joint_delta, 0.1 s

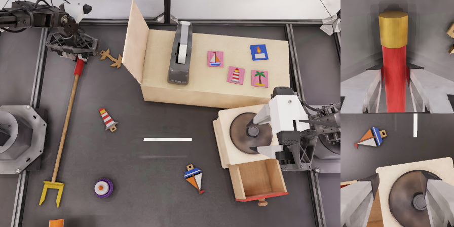R joints 16 -36 40 -12 54 20, -41 -191 252, 0 57 -82, 100 1 0, 44. L joints 58 12 34 0 48 -25, 272 290 16, -5 2 -100, -12 -99 -1, 22. Camera -161 4 795, 30 -1 -95, 0 -100 1

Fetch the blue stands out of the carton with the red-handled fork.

R500500500500500500501 L504496501503494498478
